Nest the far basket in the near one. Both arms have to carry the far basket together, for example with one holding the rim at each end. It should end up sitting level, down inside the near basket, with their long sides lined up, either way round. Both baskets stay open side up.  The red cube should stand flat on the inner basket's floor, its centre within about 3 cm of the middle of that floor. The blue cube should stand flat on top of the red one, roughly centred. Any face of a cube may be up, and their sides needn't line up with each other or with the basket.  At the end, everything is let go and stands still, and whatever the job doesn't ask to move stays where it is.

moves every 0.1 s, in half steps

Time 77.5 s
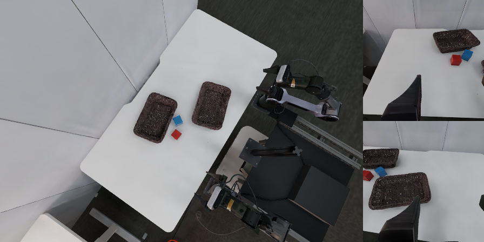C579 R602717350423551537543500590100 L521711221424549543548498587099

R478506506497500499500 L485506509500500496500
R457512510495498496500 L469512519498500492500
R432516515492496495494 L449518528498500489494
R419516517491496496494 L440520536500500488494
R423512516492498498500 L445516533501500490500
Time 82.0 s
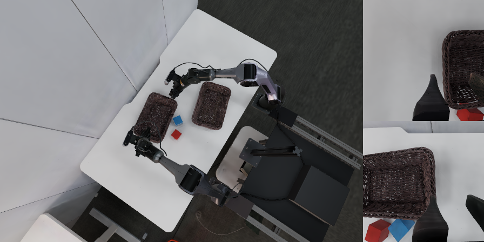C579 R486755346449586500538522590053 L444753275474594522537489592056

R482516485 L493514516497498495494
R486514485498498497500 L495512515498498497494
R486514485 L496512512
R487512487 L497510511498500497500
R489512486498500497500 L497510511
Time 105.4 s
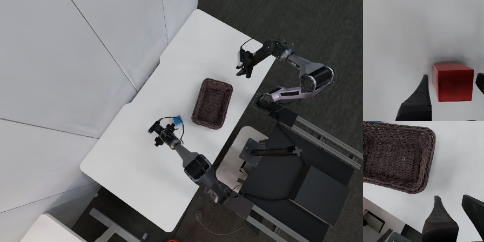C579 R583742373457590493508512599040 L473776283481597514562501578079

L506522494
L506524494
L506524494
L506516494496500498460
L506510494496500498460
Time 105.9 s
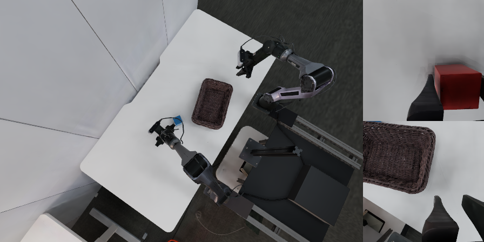C579 R583742373457590493508512599040 L473779283481597514562501578057

L506506494497500499460
L506504494497500499460
L506504494497500499460
L505504492497500499460
L505504492
L505504492
L506504494
L506504494
L503504493
L503504493
L503504493
L503504493
L503504493
L503504493
L506504494
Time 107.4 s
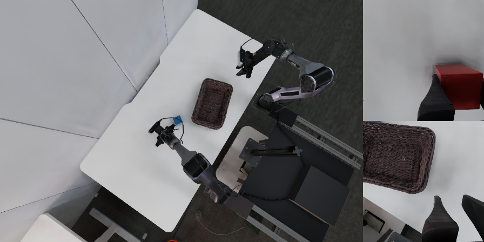C579 R583742373457590493508512599040 L473779283481597514562501578050

L504502495
L504502495
L505470492
L505438492
L511396498499506498490
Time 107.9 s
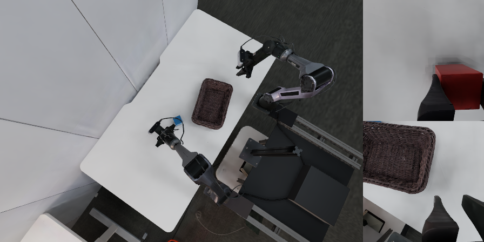C579 R583742373457590493508512599040 L474775282482598512562501579050

L513366506500510500490
L529358525501516502490
L553364538503520501490
L571404548502520499490
L578438551502518499490
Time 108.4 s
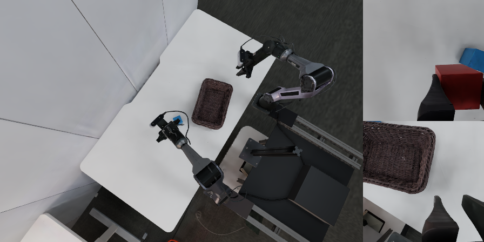C579 R583742373457590493508512599040 L481753287483598514570502571050

L579462550502514499490
L555472537502508499490
L553476538503508501490
L558480542503510501490
L570482549503514501490
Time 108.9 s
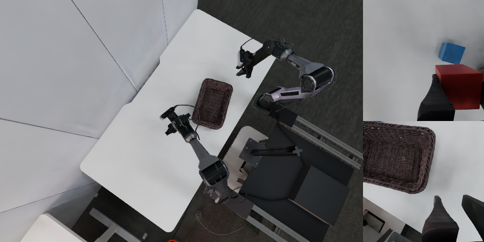C579 R583742373457590493508512599040 L495750295486598515575501566050

L554482540503512501490
L554484540501510502490
L558486542501510502490
L568490547501512502490
L555492537501510502490
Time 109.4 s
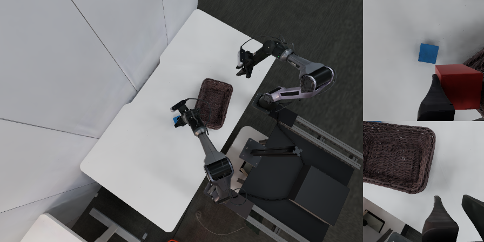C579 R583742373457590493508512599040 L507749304487598517581501559050

L555492537500510500490
L560492541500512500490
L568490547501514502490
L555490537501512502490
L555490537501510502490
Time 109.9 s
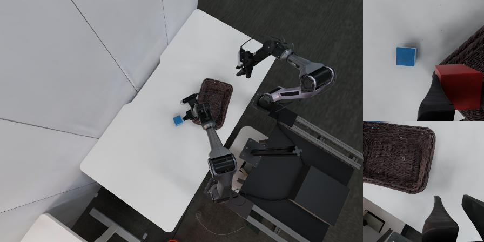C579 R583742373457590493508512599040 L519749312488598518585501552050

L559490539500510500490
L570490546500512500490
L556490534500510500490
L556492534501510502490
L559494539501510502490
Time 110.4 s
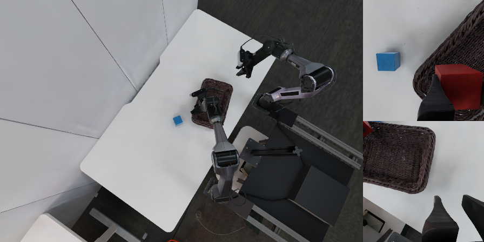C579 R583742373457590493508512599040 L530749319489598519589501546050

L570494546504510502490
L556492534503508501490
L549502531503508501490
L544508530501506502490
L544512530501506502490
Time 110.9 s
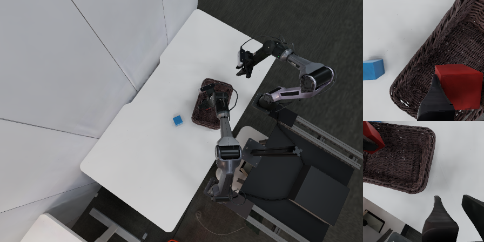C579 R583742373457590493508512599040 L542752327490597521591501540050

L541512524
L529504517
L517504513501502502490
L510506508
L507508508500504500490
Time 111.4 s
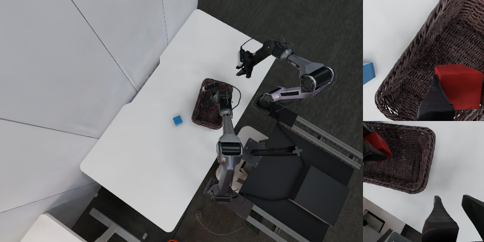C579 R583742373457590493508512599040 L546756329490597520592501539050

L508508509
L509506511
L509504511
L512504512
L512498512
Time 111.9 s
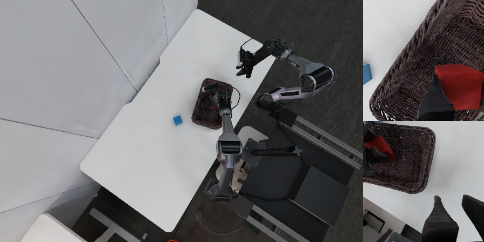C579 R583742373457590493508512599040 L547759330490598519592502538050

L510496508
L507492508
L506490506
L506490506
L506490506
L506490506
L506490506
L506490506
L505492504
L503492505
L503492505
L502492503
L502490503
L502490503
L502492503
L502492503
L502490503
L502492503
L502502503
